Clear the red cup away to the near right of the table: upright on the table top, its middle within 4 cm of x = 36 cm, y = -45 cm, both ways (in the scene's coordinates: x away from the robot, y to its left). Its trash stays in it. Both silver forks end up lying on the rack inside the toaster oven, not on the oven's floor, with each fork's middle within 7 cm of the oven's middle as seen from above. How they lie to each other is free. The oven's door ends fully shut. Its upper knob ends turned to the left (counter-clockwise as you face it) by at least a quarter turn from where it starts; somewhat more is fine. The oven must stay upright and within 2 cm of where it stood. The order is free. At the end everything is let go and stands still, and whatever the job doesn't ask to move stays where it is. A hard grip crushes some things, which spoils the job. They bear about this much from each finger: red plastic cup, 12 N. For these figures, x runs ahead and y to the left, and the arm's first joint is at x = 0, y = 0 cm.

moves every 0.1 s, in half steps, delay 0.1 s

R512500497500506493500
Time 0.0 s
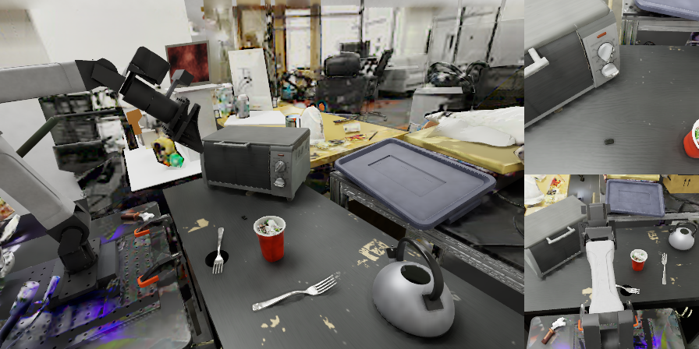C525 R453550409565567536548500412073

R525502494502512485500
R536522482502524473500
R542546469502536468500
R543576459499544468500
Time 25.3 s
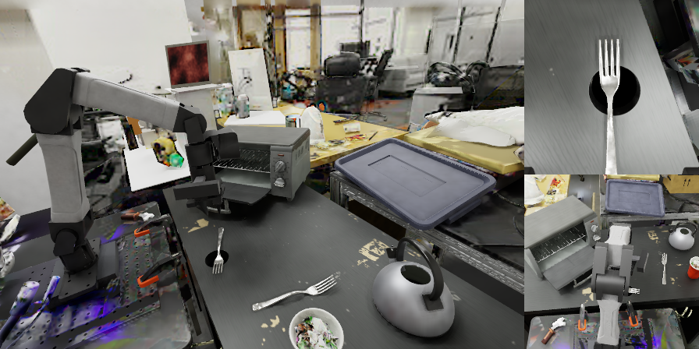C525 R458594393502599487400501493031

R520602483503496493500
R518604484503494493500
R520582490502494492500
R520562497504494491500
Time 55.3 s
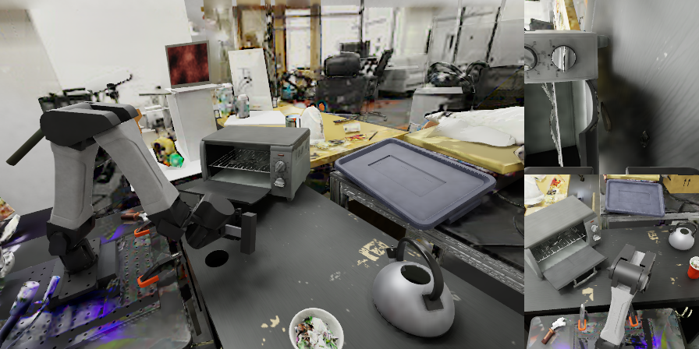C525 R468601408544532584485595471000

R539530566504504500500
R543514558502506499500
R544502548499506498500
R535480530498506501500
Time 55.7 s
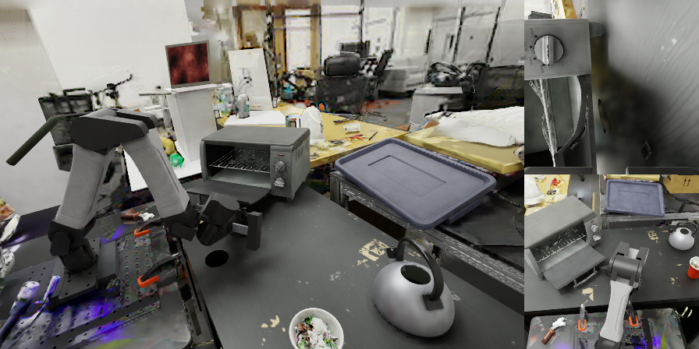C525 R470604419541531586484595473000

R525468517498506504500
R519444512500508507500
R517418513499508506500
R523404521498506501500
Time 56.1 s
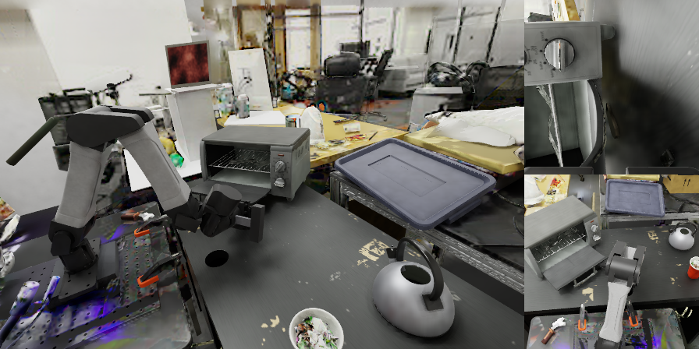C525 R471601420541533585481594472000

R531388530501504494500
R541382547500498481500
R549382559495494470500
R560394573484486448500
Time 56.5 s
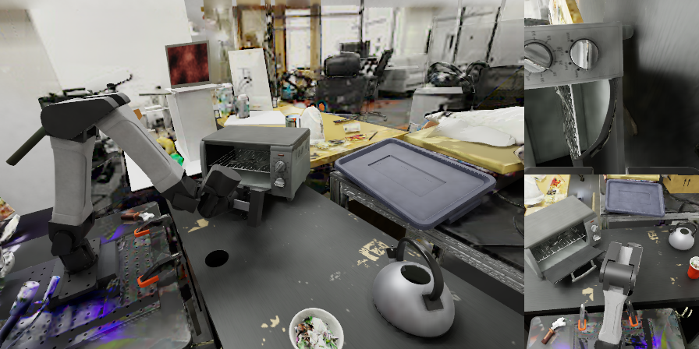C525 R472589423540536584481593469000

R568406587473482427500
R573428598464478412500
R574452600457478404500
R568478594459482415500
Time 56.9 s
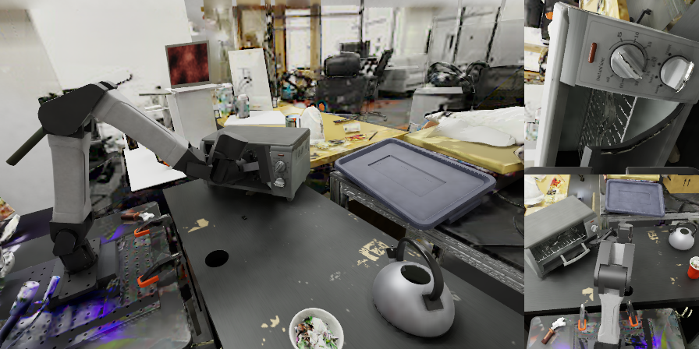C525 R481574437541531586521588458000

R564498587463484429500
R554520572473490453500
R545534561480496472500
R536538546485500488500
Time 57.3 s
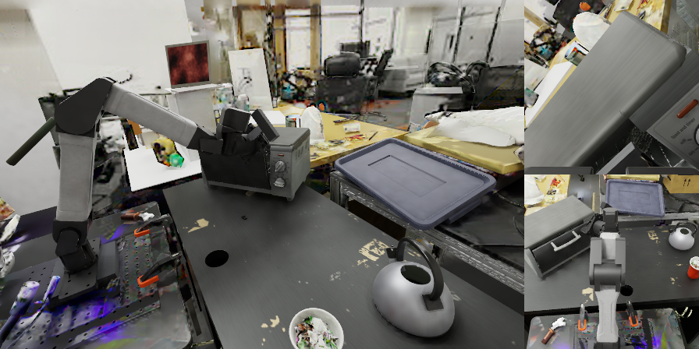C525 R487569449541527587552571453000

R530540538489504497500
R525540529492506503500
R523540521493506504500
R518540514493506504500
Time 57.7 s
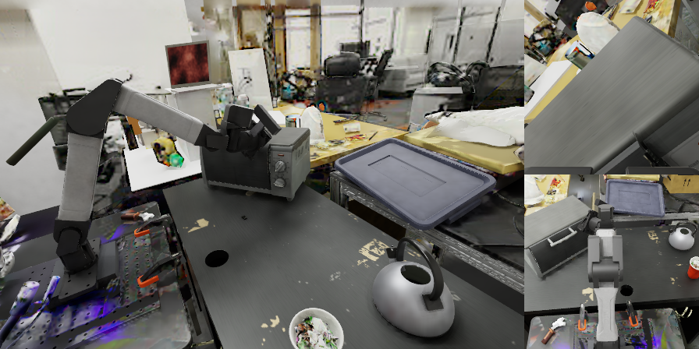C525 R489569453541528587555569452000

R517540513493506504500
R515538512493504504500
R515538512494504506500
R513538513494504506500
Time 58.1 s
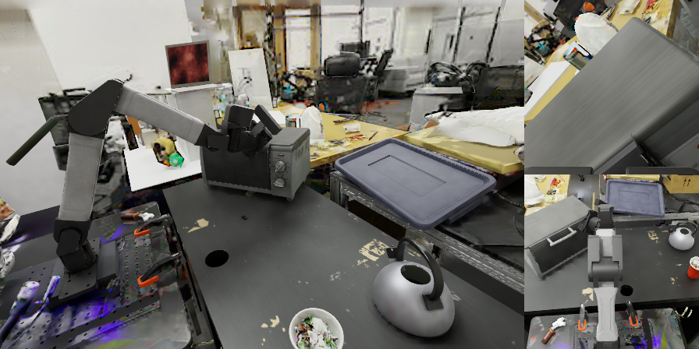C525 R490569454542528586555568451000

R510536508496504505500
R503526505496502505500
R501510502
R497510492498500501500
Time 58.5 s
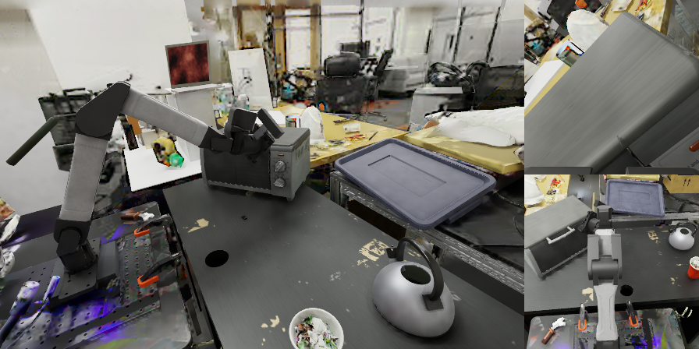C525 R491573455542530585553568450000

R495510484499498498500
R490510457
R484510430500494496500
R493512405503494489540
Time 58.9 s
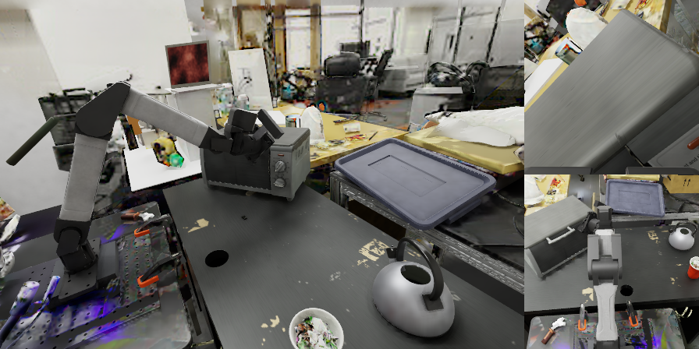C525 R490575453542532585553568449000

R508490391508490479540
R533472406512488467537
R552466428516484457516
R554476466513484461500
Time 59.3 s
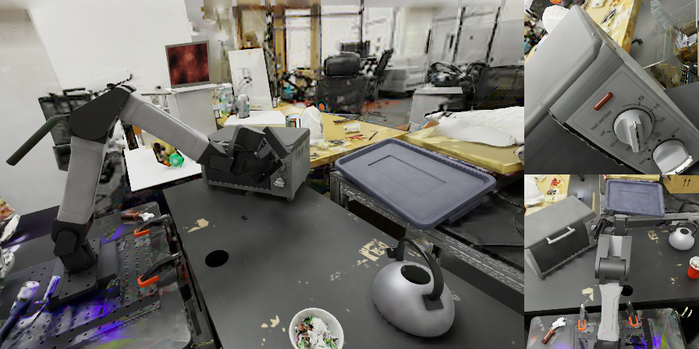C525 R496581434546530583553566447045

R554498492511486469500
R540498522508488479500
R529486536507490481500
R521470541508490483500
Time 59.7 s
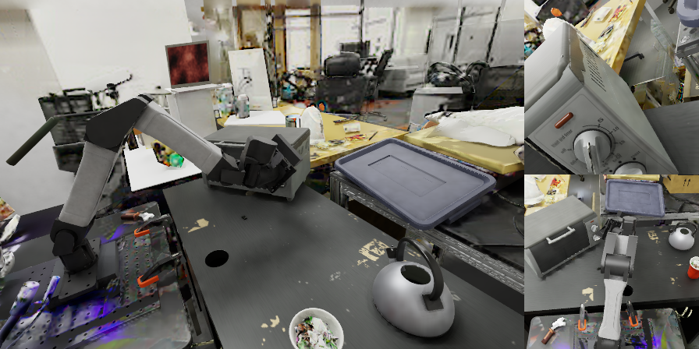C525 R503586432546527585557564448045

R516466542508490483500
R514468529508492486500
R511474517507496489500
R510478508505496490500
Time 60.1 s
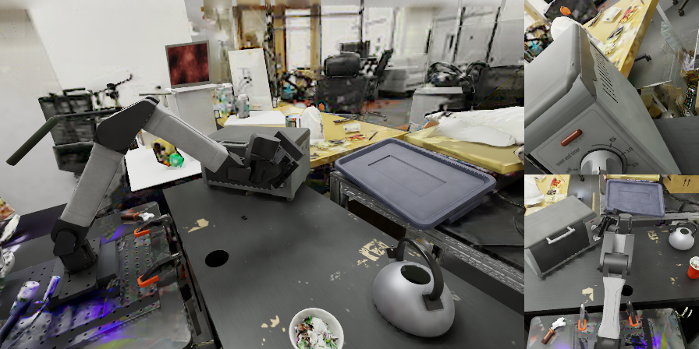C525 R505585438544525586561562451045

R508478505505498490500
R508476505505498490500
R505476504506498491500
R505476504506498491500
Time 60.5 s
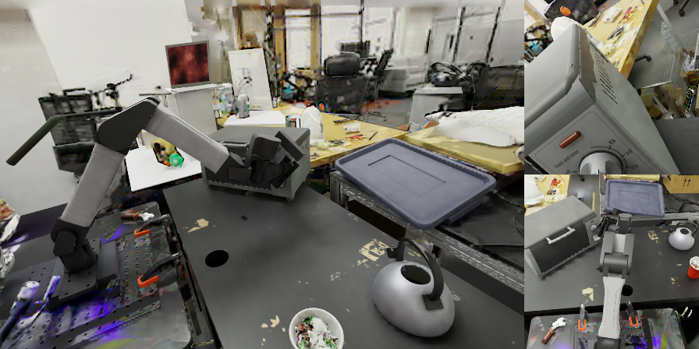C525 R505585438544524586562562451045

R505478504506498491500
R502482503506498494500
R499488503
R497494502
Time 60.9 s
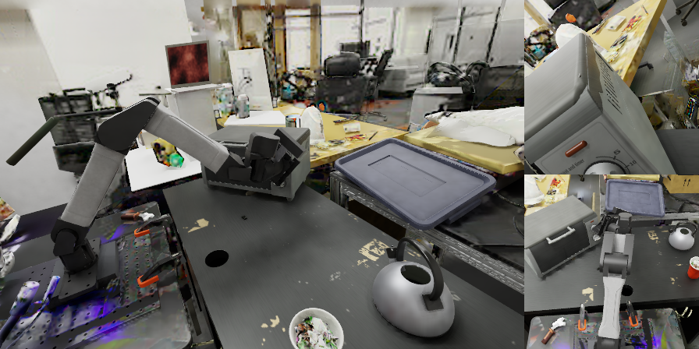C525 R507583439545521587564560452045

R496498500
R496500500
R496502500
R497502499
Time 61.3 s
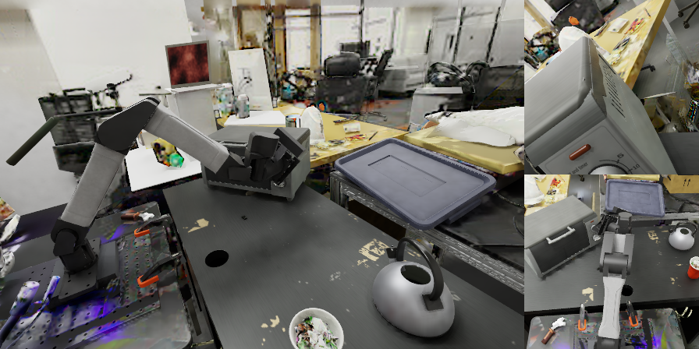C525 R506582439544520587565560453045

hold
hold
hold
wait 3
R499502498498500501460
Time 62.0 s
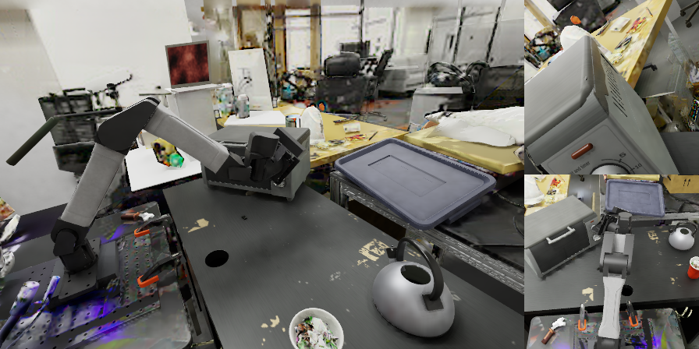C525 R506582439544520588565561454045

R499502498498500501460
R499502498498500501470
R499504498498500501491
R501504497498500501491
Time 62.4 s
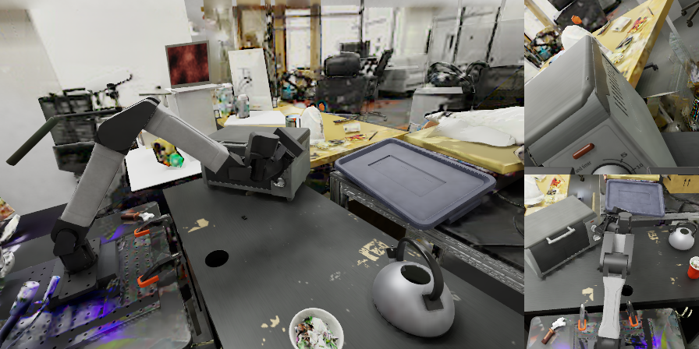C525 R506582439544520588565561454009

R501504497498500501491
R502504496492498486491
R505506497485496472491
R508506495471490445491
R510504494459488422492
R510502494449486400492
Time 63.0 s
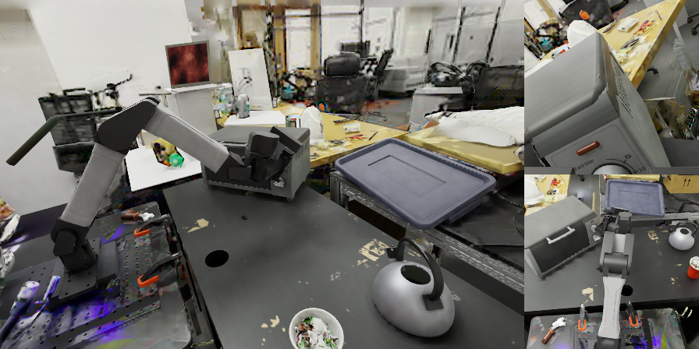C525 R506582439540519590578544456009

R512498493441486383492
R512496493439486375492
R513494494438486371492
R511490495437486369492
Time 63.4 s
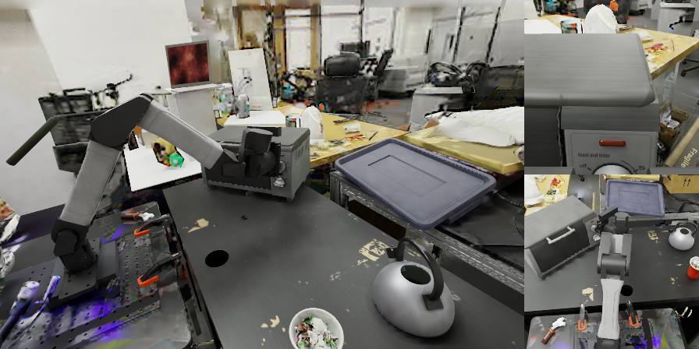C525 R506582439539519590592486463009

R511488495439486368492
R510488496440488370492
R508486497441488372492
R503488498447490385492
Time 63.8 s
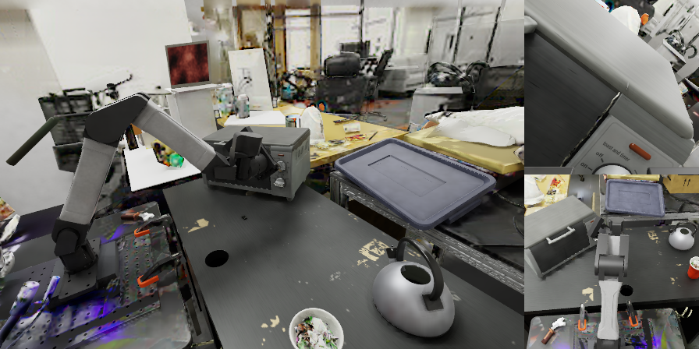C525 R506582439539520590574435482009

R502492499451492399492
R502496499464496428492
R499502498475500452492
R499502498486504471492
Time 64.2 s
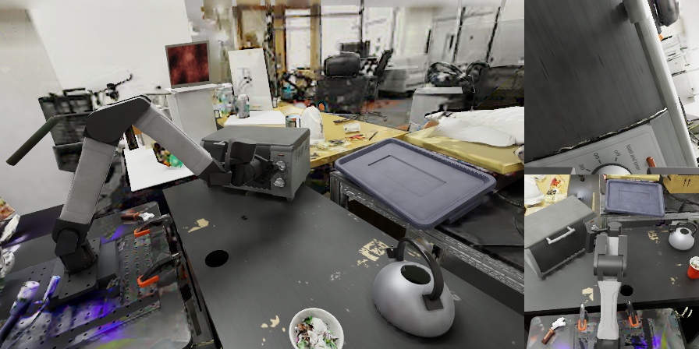C525 R506582439540521589539408504009

R499500498493504481492
R499502498494506487492
R499502498496506490492
R499502498496506490525
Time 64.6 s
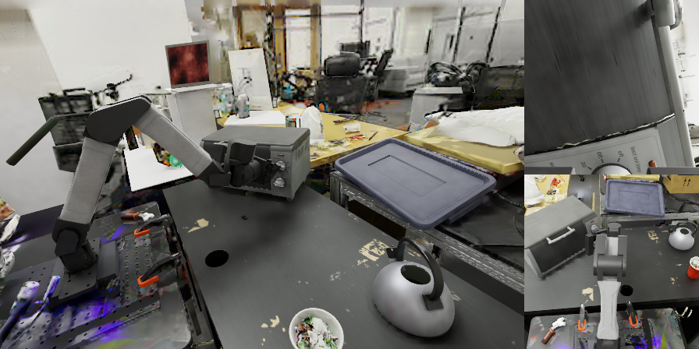C525 R506582439541521589534406507009

R497502499497506492525
R499502498499506494523
hold
R502494499
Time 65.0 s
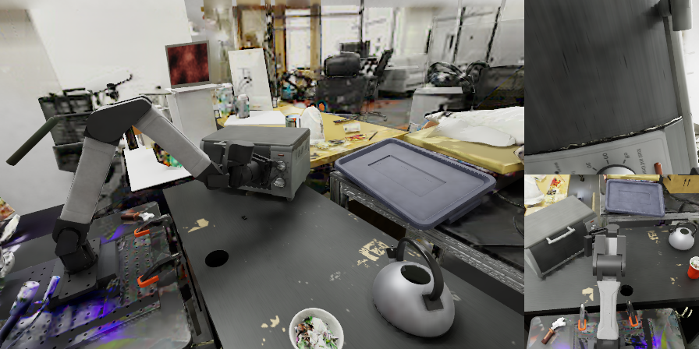C525 R505583439543522588532406508035

R502494499
hold
hold
R493498493501496502500
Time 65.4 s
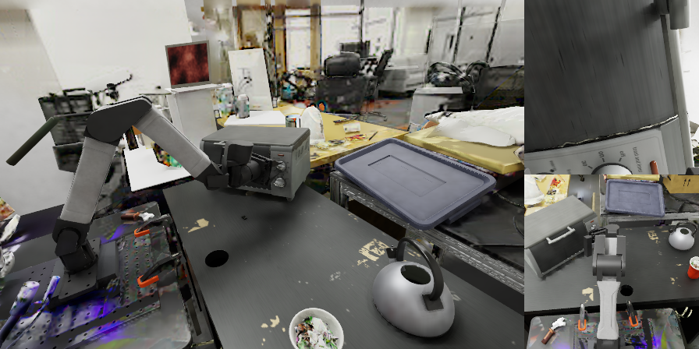C525 R506582439544521587531405507033

R487496487
R478490464
R467478450501494497500
R462464432502494499500
